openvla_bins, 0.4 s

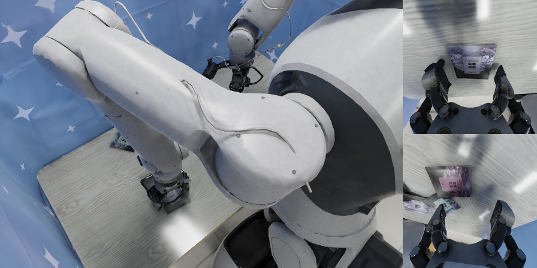R 130 -140 1052, 0 62 79, 35 -74 58, 96. L -89 184 877, -1 59 81, 86 -40 30, 92. Camera 833, 0 -59 -81

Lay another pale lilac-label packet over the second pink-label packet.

156 101 139 133 129 127 194 128 129 129 127 129 129 126
